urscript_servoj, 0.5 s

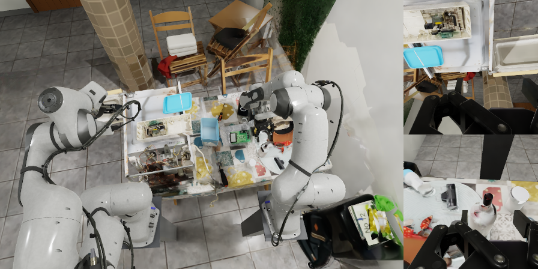R joints -1 51 4 -101 -9 99 -3, 398 -362 140, -78 -15 -61, -18 98 -1, 72. L joints 4 -63 8 -160 2 127 6, 352 407 593, 49 -2 -87, -1 100 -3, 88. Camera -174 32 1330, 47 -1 -88, -5 -100 -2
servoj([-0.0134, 0.8885, 0.0641, -1.7562, -0.1639, 1.7311, -0.0445]) # right
rq_move(48) # right
servoj([0.0633, -1.0952, 0.1445, -2.7980, 0.0366, 2.2170, 0.1014]) # left
rq_move(2) # left

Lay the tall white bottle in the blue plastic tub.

servoj([-0.0181, 0.9170, 0.0532, -1.7881, -0.1652, 1.7932, -0.0499]) # right
rq_move(50) # right
rq_move(0) # left
